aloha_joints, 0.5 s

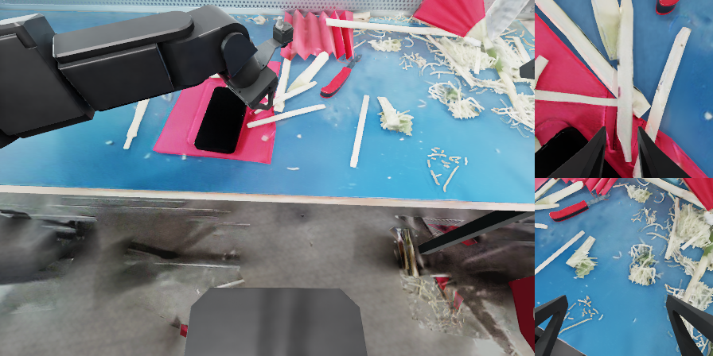R joints -21 57 -5 -113 -71 4 86, 520 -366 174, 58 27 -77, 42 -91 1, 99. L joints 69 -29 -82 96 71 15 -65, 597 36 32, 27 -32 -91, -78 -63 -1, 30. Torso joints 100. Base. Camera 219 25 373, 50 0 -87, 0 -100 0
[1.211, -0.499, -1.435, 1.677, 1.245, 0.266, -1.130, 0.30, -0.363, 1.003, -0.090, -1.973, -1.237, 0.066, 1.501, 0.99, 0.100, 0.000, 0.000, 0.000]

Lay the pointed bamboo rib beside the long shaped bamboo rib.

[1.201, -0.497, -1.438, 1.672, 1.241, 0.263, -1.124, 0.31, -0.363, 1.003, -0.090, -1.973, -1.237, 0.066, 1.501, 0.99, 0.100, 0.000, 0.000, 0.000]
